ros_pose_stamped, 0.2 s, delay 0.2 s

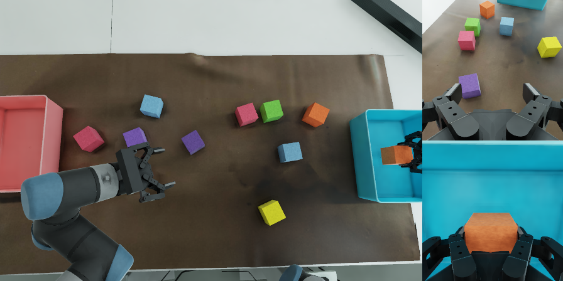R 525 -694 96, 1 -1 -100, -100 0 -1, 57. L 477 103 247, 23 -67 -71, -95 -32 0, 85. Camera 433 4 872, 18 -3 -98, -1 -100 3
right_pose: {position: {x: 0.5251, y: -0.6935, z: 0.0960}, orientation: {x: 0.709, y: -0.706, z: 0.006, w: 0.002}}
right_gripper: {position: 0.0572}
left_pose: {position: {x: 0.4770, y: 0.1035, z: 0.2472}, orientation: {x: 0.752, y: -0.538, z: 0.311, w: 0.221}}
left_gripper: {position: 0.0849}

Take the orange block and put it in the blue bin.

right_pose: {position: {x: 0.5244, y: -0.6929, z: 0.0667}, orientation: {x: 0.708, y: -0.707, z: 0.005, w: 0.003}}
right_gripper: {position: 0.0173}
left_pose: {position: {x: 0.4770, y: 0.1035, z: 0.2472}, orientation: {x: 0.752, y: -0.537, z: 0.311, w: 0.221}}
left_gripper: {position: 0.0850}
